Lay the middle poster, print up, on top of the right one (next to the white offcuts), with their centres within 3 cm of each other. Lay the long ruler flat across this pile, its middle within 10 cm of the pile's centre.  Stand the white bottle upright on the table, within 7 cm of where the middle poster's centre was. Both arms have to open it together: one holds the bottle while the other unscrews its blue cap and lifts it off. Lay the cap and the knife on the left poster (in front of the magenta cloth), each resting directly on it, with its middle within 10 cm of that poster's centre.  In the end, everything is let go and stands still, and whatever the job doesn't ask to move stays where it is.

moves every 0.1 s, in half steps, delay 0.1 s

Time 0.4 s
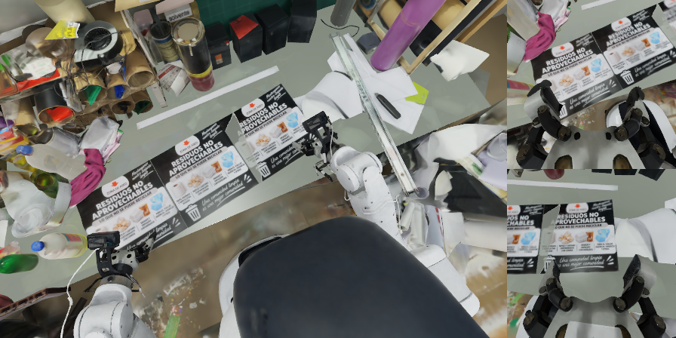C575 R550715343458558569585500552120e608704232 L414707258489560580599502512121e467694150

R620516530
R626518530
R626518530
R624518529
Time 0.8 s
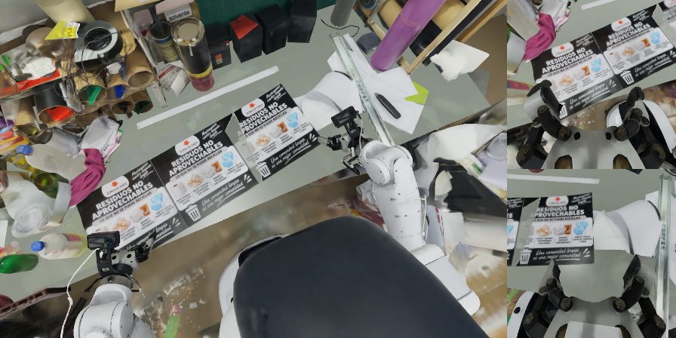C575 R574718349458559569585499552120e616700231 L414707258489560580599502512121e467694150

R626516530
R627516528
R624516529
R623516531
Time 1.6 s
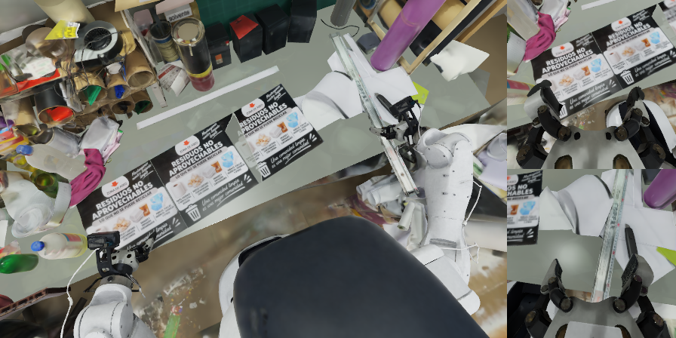C575 R622725361461562568586499551105e630690242 L414707258489560580599502512121e467694150

R607526546487506495475
R590526544487506495466e533438572
R577524538487506495478e526438569
R557520525490502494479
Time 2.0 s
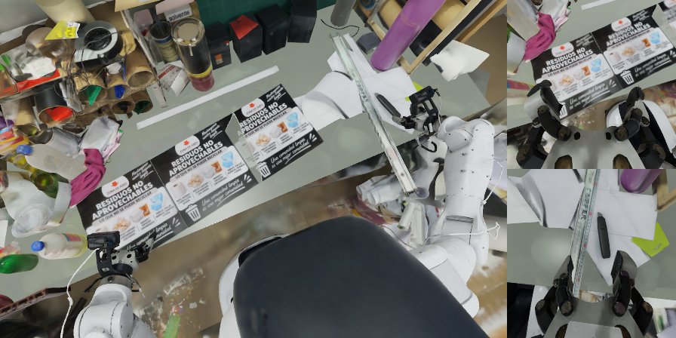C575 R641731370466570563588500548063e635681255 L414707258489560580599502512121e467694150

R540512519493502495489
R517504511496502498494
R504498506
Re506492500
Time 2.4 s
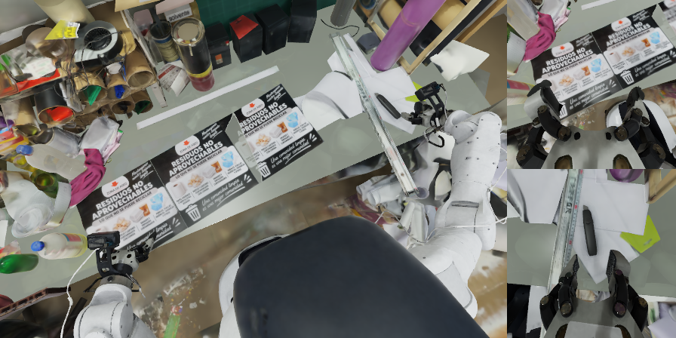C575 R646732372468572561588500547052e636676261 L414707258489560580599502512121e467694150

hold
R503502497
R502504496
hold
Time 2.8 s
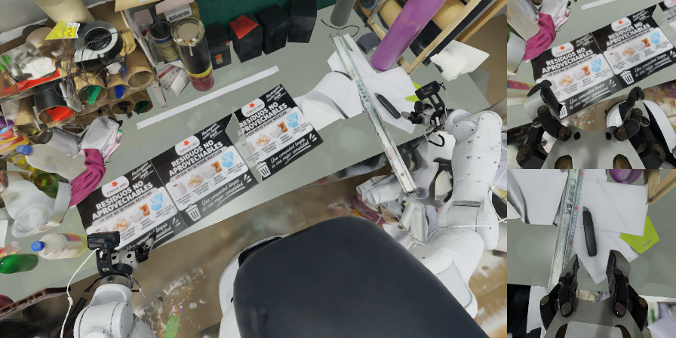C575 R646732372468572561588500547052e637675261 L414707258489560580599502512121e467694150

hold
hold
hold
R498512506
R494526510
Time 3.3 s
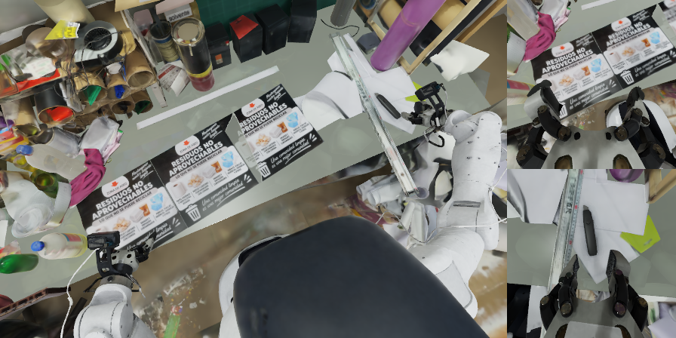C575 R646733372468572561589500547052e636675262 L414707258489560580599502512121e467694150

R489538515500502500500
R486546518
R488538514
R490528513501502503500e492492520
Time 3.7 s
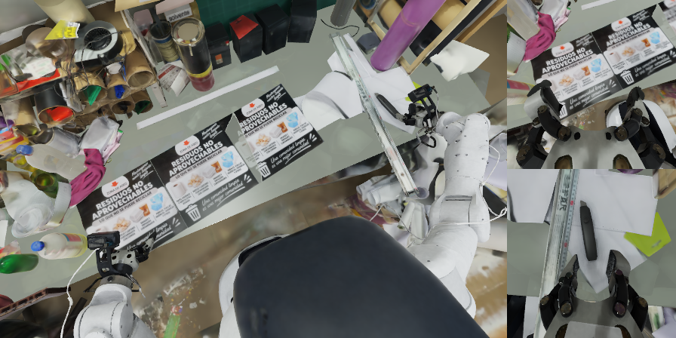C575 R644742375468573561589500546052e633676266 L414707258489560580599502512121e467694150

R494520510e496490516
R500522504
R500510504498500499460
R497502503500500500460
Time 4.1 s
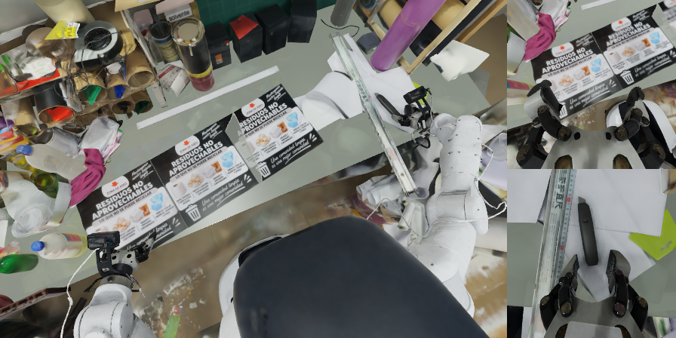C575 R644746376469572562589500545039e632675269 L414707258489560580599502512121e467694150

R497498503500500500461
R497498501500500500478
R497498501500500500478
R499498502500500500478
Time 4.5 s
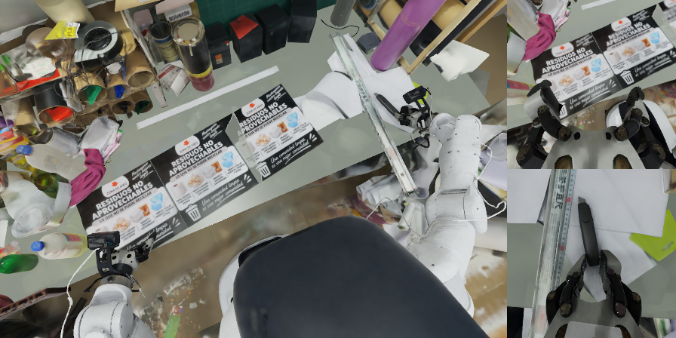C575 R644746376469572562589500545023e632675269 L414707258489560580599502512121e467694150

R501486498
R502472494
R506456492
R508450490
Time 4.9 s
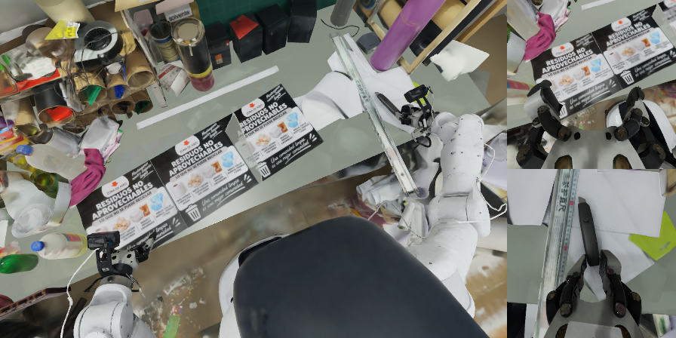C575 R643741375468572561589501545023e634675266 L414707258489560580599502512121e467694150

R507458492
R505470493e527476483
R503486497e519480491
R504498495
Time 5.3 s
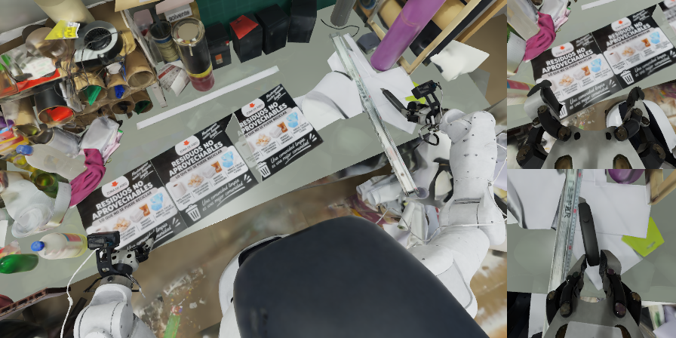C575 R645734374469572562589500545023e638672263 L414707258489560580599502512121e467694150

R499504497
hold
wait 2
R482492491500496500490 L484494498494500500500
R465484481500494500490 L466488494490500498500
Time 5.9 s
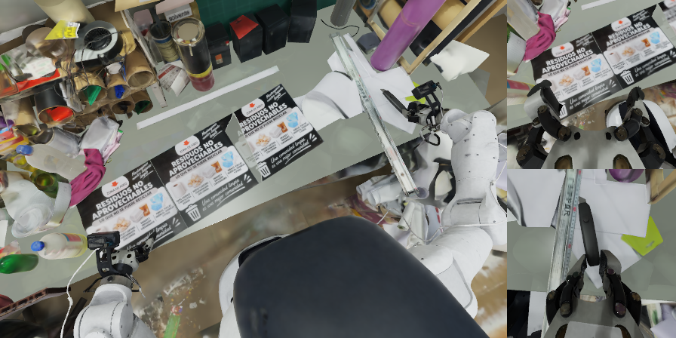C575 R643734373468572561589501546023e639671260 L413707258490561578599502511121e463694151

R443474466500490500490 L437476491483498499500
R426468454500486500490 L418470488477498499500
R406468444501482498490 L399458489472498499500e343440509
R395472440501482498490 L388456484468498498500e334410505
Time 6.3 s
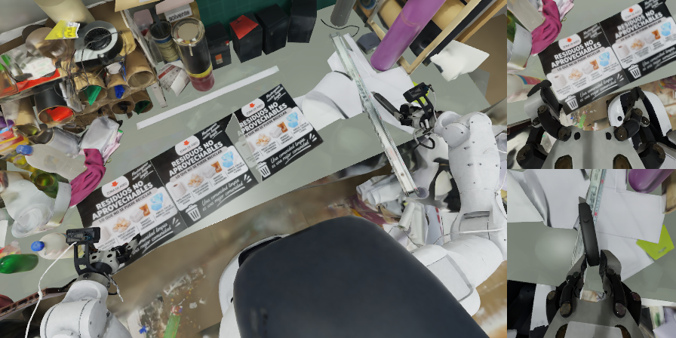C575 R629727366463572559585500553023e643671252 L399702256492573568599500511121e443688154

R386478440498482499490 L379458479462498497500
R385482442500480500490 L380460481462498497500
R382490445500480500490 L383466484458498496483e376348529
R384498446500482500490 L385476481454496496483e388312536
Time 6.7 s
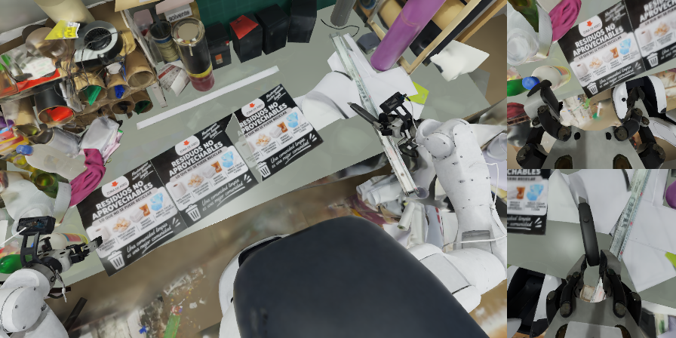C575 R605724355456572554577500563023e644674243 L377694253496589545599499511115e416667160

R379500446500480500490 L389488476450496497469
R378504445498480499490 L398496475450496497478
R379504446500480500490 L410498478453496494473e462376603
R379500448499480502490 L396490470450494497483e470364622
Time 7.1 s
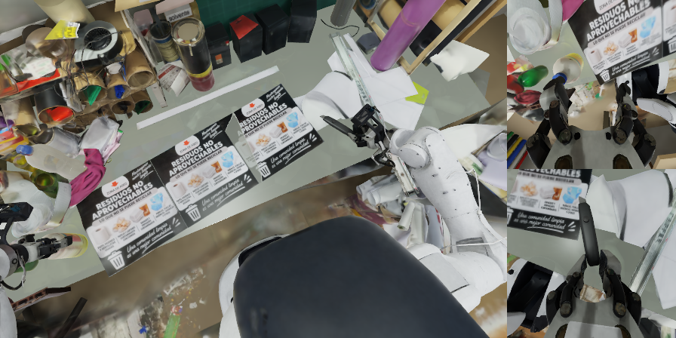C575 R581724344450572547568500573023e643676242 L365696253500597523600498509079e403644169

R378500450499480502490 L387482458451492499484e479364619
R378498450500480500490 L380470451453490504492e488366618
R379498448500480500490 L382456445459488509500e494376595
R378496450502478501490 L386444445469486513500e497388570
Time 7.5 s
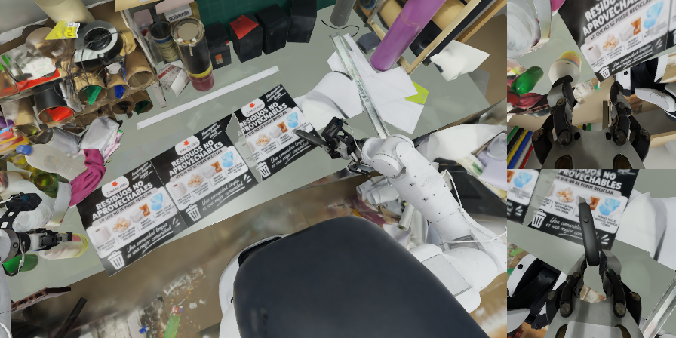C575 R557725333444572539558501581023e639679246 L363701254507599509599492507064e400635180

R378496450502480501490e458540533 L398438447478486517500e501406546
R376496449502480501490e446548532 L421444457488488514500e503428525
R373494450501480503490 L452462474494492510500e504456510
R375494451501480503490 L482486491
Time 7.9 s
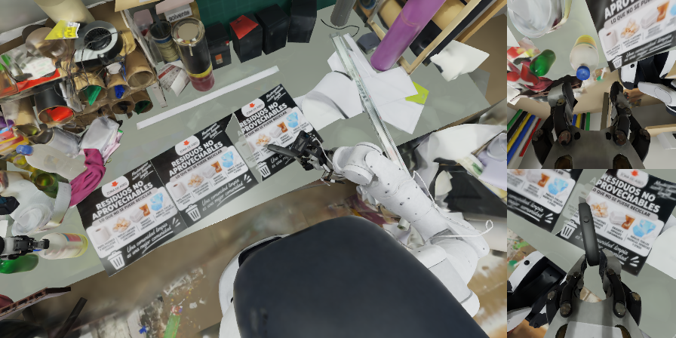C575 R532726323439573532546500589022e630687252 L350694247500600499599500514064e400625187

R375494451501480503490
R375494451499480502490
R377496452500482500490
R377496452502482501490
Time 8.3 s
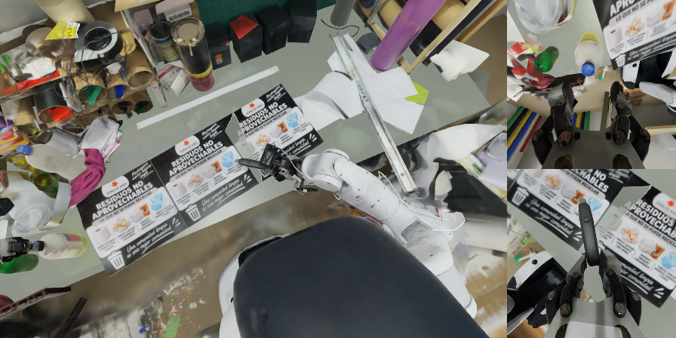C575 R508725313435573523534500594022e615695258 L350694247500600499599500514064e400623187

R376496449499480502490 Le502482505
R378498450499480502490 Le502480505
R380498451500480500490 L495496496
R380500449500482500490
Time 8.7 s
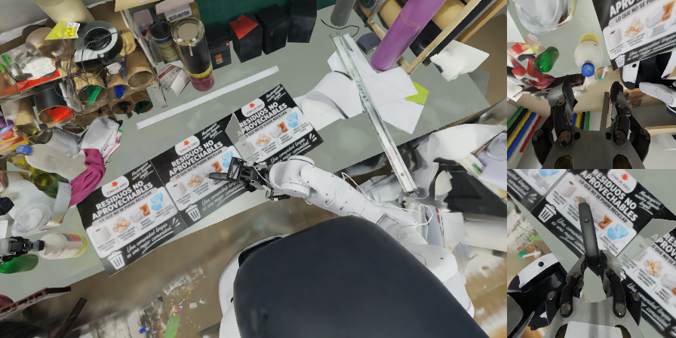C575 R483726302432572514521501598022e596700263 L350693247500600499599500513064e400622188

R380502451502482501490
R380506449500482500490
R380510449500484500490
R380510449500484500490 Le504480506
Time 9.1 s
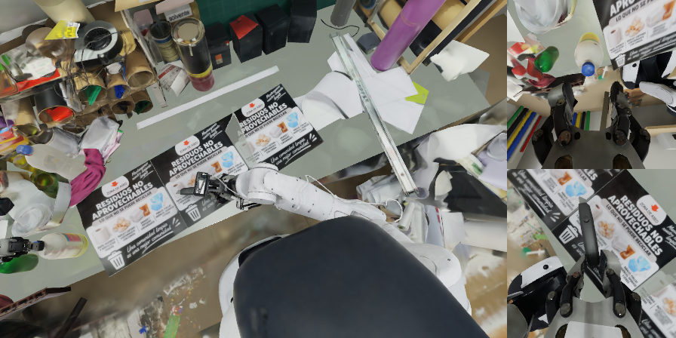C575 R459727292431572506509501600022e576699265 L350694247500600499599500514064e400621188

R383516448500484500490 Le504478506
R384518450500486500490 L497498497
R385522448501486498490
R385520448501486498490
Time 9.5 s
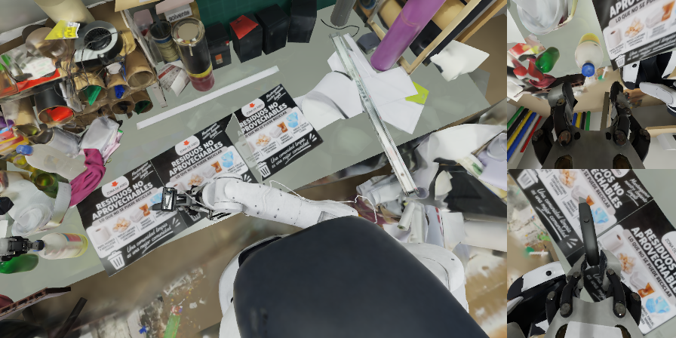C575 R435731281431572498498501600022e555694264 L350693247500600499599500513064e401619189

R399530456500488500490
R414542467501492498490
R450554484 Le505480509
R474552494 Le505478509
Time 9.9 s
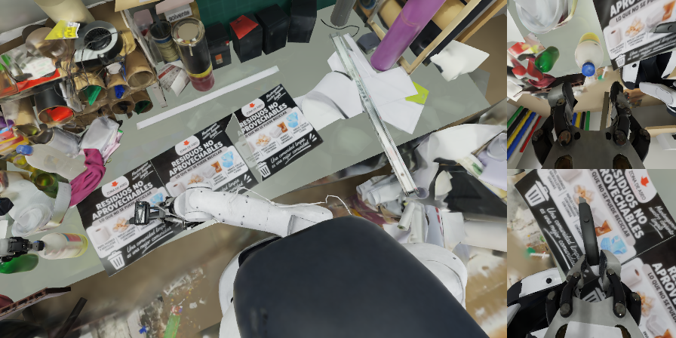C575 R417739273430572494492501600022e539686261 L351694248501600500599499514064e401618189

R493544501 L495498496
R499530502
R497512501502498501529e497492507
R502506501502498501529e501496509
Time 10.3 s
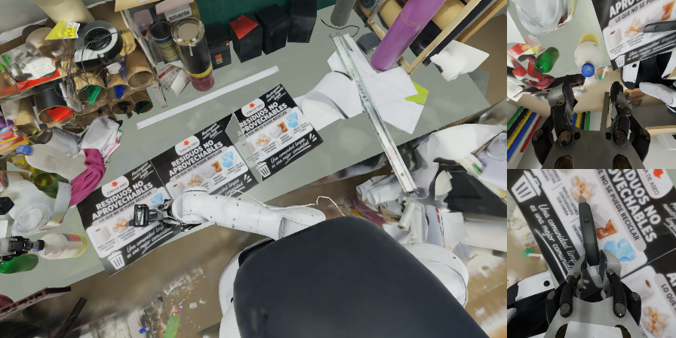C575 R416745273430571493492501600026e535683259 L350694247500600499599500513064e401617190

R505504504503500499523
R502500505501500498506
R500500500
hold
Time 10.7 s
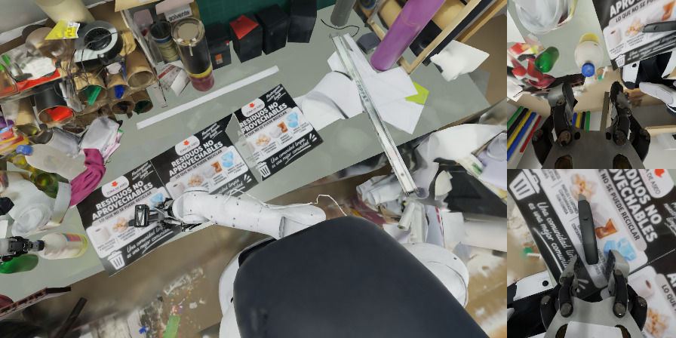C575 R416745273431572494491500600050e535682260 L350694247500600499599500514064e401616190

hold
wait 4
R511484500
R521466502
R539446505
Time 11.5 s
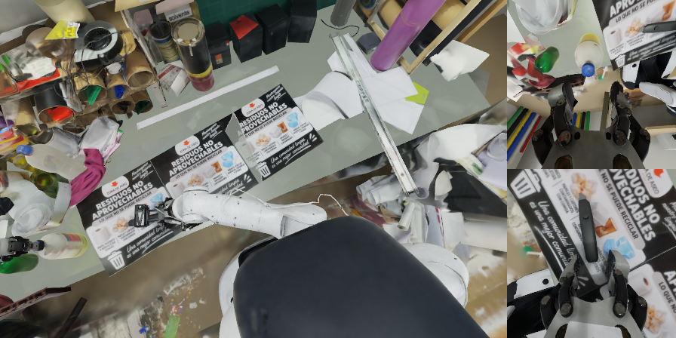C575 R418742274432573494491500600050e539684262 L350694247500600499599500514064e401616190

R557436508500498500500
R585450520503488493500
R604468530506480485500e571512553
R616488543508476481494e570502555
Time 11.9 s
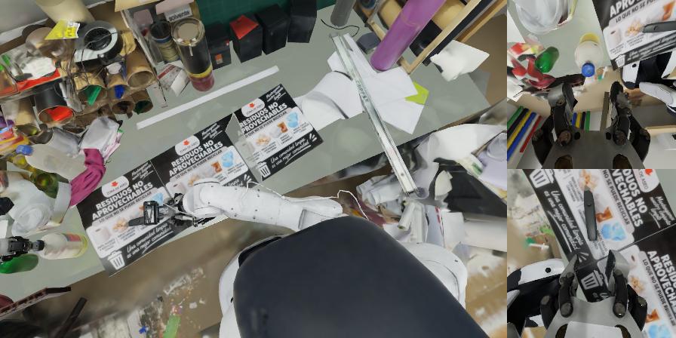C575 R435733276438577489483500599050e551689269 L350694247500600499599500514064e401616190

R617494548510474480494
R614498549509474478493
R614496549509474478500
R614496549510476480495
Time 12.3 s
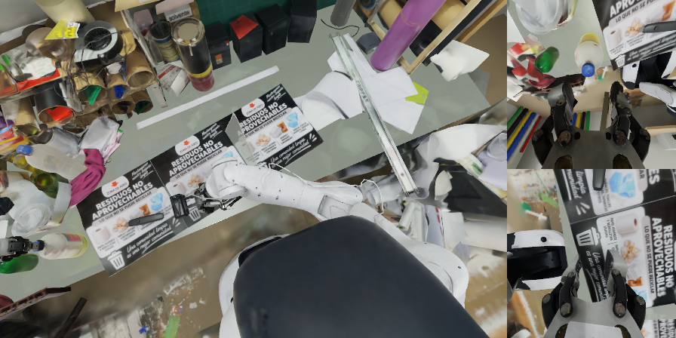C575 R460733285455587482462499592042e565688279 L350694247500600499599500514064e401616190

R617500548510476480500
R615508545508480481500e577460555
R614514544506484485500e585454552
R602522542506488490500
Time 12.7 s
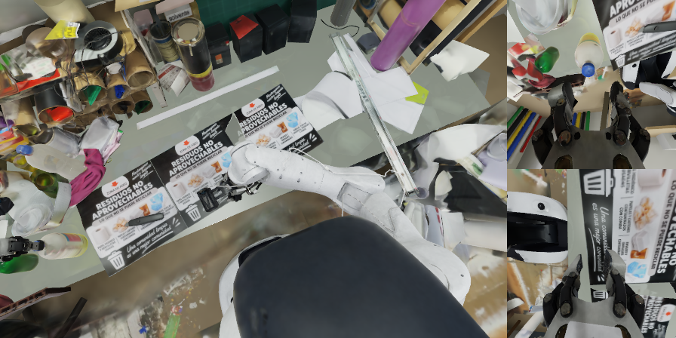C575 R484735293469593481448500585039e578683286 L350694247500600499599500514064e401616190

R585526530504494495500
R559522515e557478513
R543520511e545472516
R522508509
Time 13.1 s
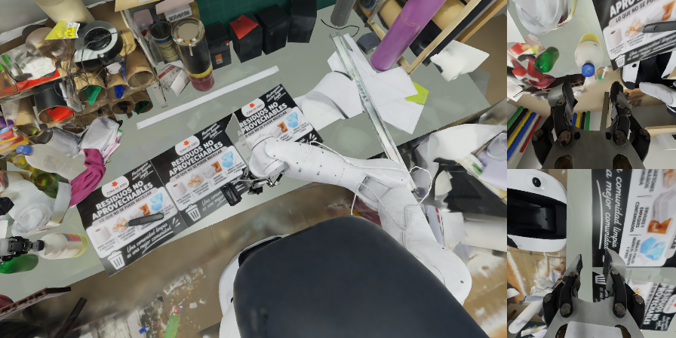C575 R497739298471594481446500584039e590679290 L350694247500600499599500514064e401616190

R507502503
hold
hold
hold
